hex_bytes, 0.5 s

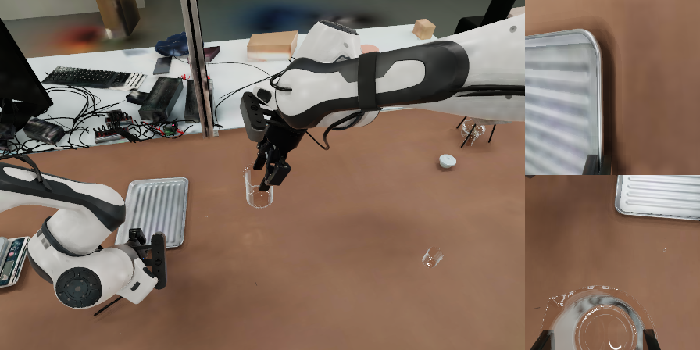R -4 563 515, -36 93 -9, -21 1 98, 64. L -312 790 463, -6 76 65, 6 65 -76, 5. Camera 810, 0 73 68, 100 0 0

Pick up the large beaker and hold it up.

800800800800800800B98A768F070E7F97FE800FF9
